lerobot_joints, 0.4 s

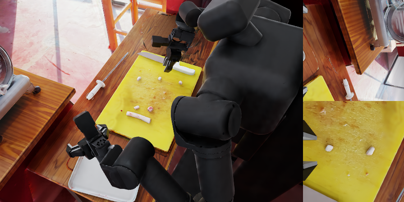R joints -13 -48 18 -123 -68 89 -16, 346 -235 97, 24 18 -95, 61 -79 0, 36. L joints 25 20 30 -152 15 69 -29, 364 327 234, 79 -21 -57, -28 -96 -3, 107. Camera -48 545 993, 31 -50 -81, -85 -53 1
{"right_j1.pos": -12.7, "right_j2.pos": -48.2, "right_j3.pos": 18.4, "right_j4.pos": -123.4, "right_j5.pos": -67.5, "right_j6.pos": 88.5, "right_j7.pos": -16.4, "right_grip.pos": 34, "left_j1.pos": 24.5, "left_j2.pos": 19.8, "left_j3.pos": 29.8, "left_j4.pos": -151.6, "left_j5.pos": 14.8, "left_j6.pos": 68.8, "left_j7.pos": -29.2, "left_grip.pos": 100}

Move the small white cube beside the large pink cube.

{"right_j1.pos": -13.9, "right_j2.pos": -45.8, "right_j3.pos": 20.6, "right_j4.pos": -120.2, "right_j5.pos": -73.0, "right_j6.pos": 88.0, "right_j7.pos": -24.7, "right_grip.pos": 34, "left_j1.pos": 24.5, "left_j2.pos": 19.8, "left_j3.pos": 29.8, "left_j4.pos": -151.6, "left_j5.pos": 14.8, "left_j6.pos": 68.8, "left_j7.pos": -29.2, "left_grip.pos": 100}
